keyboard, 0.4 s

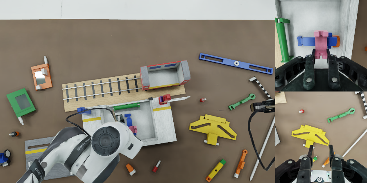R 401 612 41, 0 100 1, 100 0 8, 30. L -48 814 -43, 7 100 1, 15 0 -99, 29. Camera 873, 1 99 15, 100 -1 0

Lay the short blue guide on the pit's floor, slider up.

R> x1 L> f6 x29
